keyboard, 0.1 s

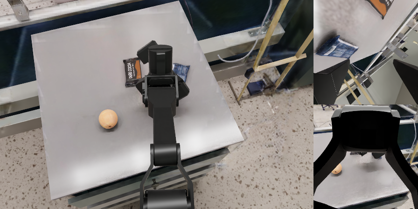R 25 664 445, 10 60 80, -58 -61 53, 86. Camera 764, -1 91 42, 100 1 0

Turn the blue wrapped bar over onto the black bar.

> d9 f7 s6 k4 q6 l7
